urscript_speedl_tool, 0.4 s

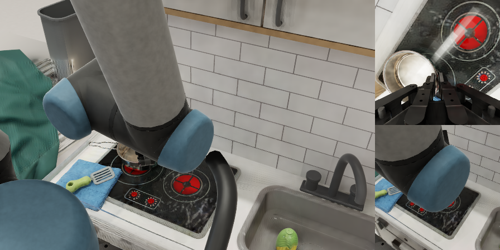R -84 543 591, -4 98 17, 22 18 -96, 5. Camera 581, 0 61 79, 100 0 0

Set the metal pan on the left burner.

speedl(in_tool([0.000, 0.001, -0.003, 0.00, 0.00, 0.00]), a=5)
rq_move(182)
